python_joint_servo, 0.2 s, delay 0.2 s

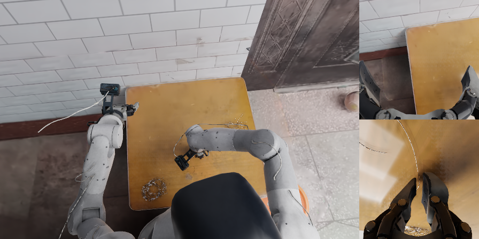R joints -5 -84 -43 -71 -32 -40 36, 413 -45 11, 0 0 -100, 87 50 0, 7. L joints 62 -61 -78 -112 58 15 -76, 560 251 358, 81 -11 -58, -14 -99 0, 126. Camera 45 56 1300, 40 -3 -91, -10 -99 -2
right.servo_j([-0.087, -1.463, -0.747, -1.232, -0.560, -0.701, 0.635])
right.gripper.move(0.007)
left.servo_j([1.084, -1.070, -1.357, -1.949, 1.008, 0.257, -1.330])
left.gripper.move(0.126)

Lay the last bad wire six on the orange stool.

right.servo_j([-0.061, -1.451, -0.743, -1.264, -0.542, -0.702, 0.651])
right.gripper.move(0.000)
